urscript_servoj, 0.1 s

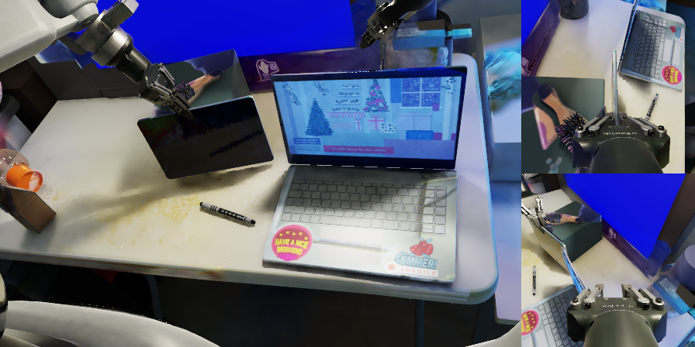R joints -119 -51 75 82 96 -30 -34, 632 -128 263, 38 55 -74, 82 -57 0, 31. L joints 132 48 -77 -64 -62 21 72, 580 226 162, 0 -45 -89, -97 -23 12, 8. Camera -9 -215 690, 60 35 -72, 23 -94 -27
servoj([-2.0743, -0.8942, 1.3112, 1.4234, 1.6748, -0.5221, -0.5853]) # right
rq_move(177) # right
servoj([2.3036, 0.8343, -1.3381, -1.1196, -1.0739, 0.3680, 1.2587]) # left
rq_move(236) # left

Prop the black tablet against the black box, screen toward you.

rq_move(174) # right
servoj([2.3128, 0.8372, -1.3380, -1.1130, -1.0773, 0.3666, 1.2584]) # left
rq_move(255) # left
